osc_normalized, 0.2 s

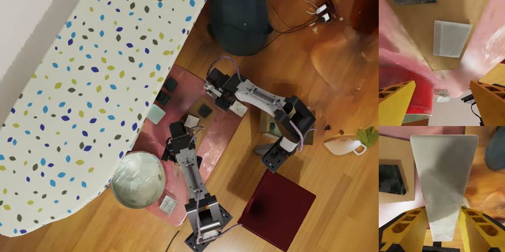R 316 -210 30, -2 0 -100, 16 -99 0, 46. L 273 107 56, -13 24 -96, -91 -43 2, 94. Camera 272 81 1304, 6 -8 -99, -72 -69 1

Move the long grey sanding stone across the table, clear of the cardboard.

[-0.003, 0.001, -0.001, 0.000, 0.000, 0.000, 0.24, 0.000, 0.000, 0.000, 0.000, 0.000, 0.000, -1.00]
